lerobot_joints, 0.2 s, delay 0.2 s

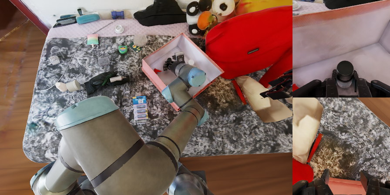R joints 46 -92 98 -98 -92 -85, 437 -495 291, -1 -3 -100, -67 74 -2, 61. L joints 37 -41 82 -151 -49 120, 712 -186 36, 68 18 -71, 25 -97 -1, 30. Camera 304 -16 713, 26 -2 -97, -3 -100 2
{"right_j1.pos": 46.0, "right_j2.pos": -91.5, "right_j3.pos": 97.7, "right_j4.pos": -98.0, "right_j5.pos": -91.9, "right_j6.pos": -85.2, "right_grip.pos": 70, "left_j1.pos": 36.6, "left_j2.pos": -41.0, "left_j3.pos": 82.0, "left_j4.pos": -151.4, "left_j5.pos": -49.5, "left_j6.pos": 120.5, "left_grip.pos": 34}

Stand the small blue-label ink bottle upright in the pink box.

{"right_j1.pos": 46.0, "right_j2.pos": -91.5, "right_j3.pos": 97.7, "right_j4.pos": -98.0, "right_j5.pos": -91.9, "right_j6.pos": -85.2, "right_grip.pos": 71, "left_j1.pos": 36.6, "left_j2.pos": -40.9, "left_j3.pos": 82.3, "left_j4.pos": -151.8, "left_j5.pos": -49.5, "left_j6.pos": 120.5, "left_grip.pos": 56}
